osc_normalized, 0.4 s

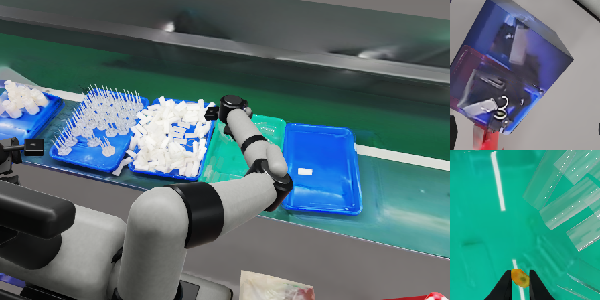R 537 -148 69, 2 1 -100, 100 -9 2, 11. L 176 371 187, 0 -1 -100, -82 -57 0, 89. Camera -69 -275 932, 53 15 -83, 27 -96 0

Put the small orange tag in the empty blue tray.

[-0.117, -0.319, 0.061, -0.004, 0.005, -0.004, 0.99, 0.000, 0.000, 0.000, 0.000, 0.000, 0.000, -0.98]
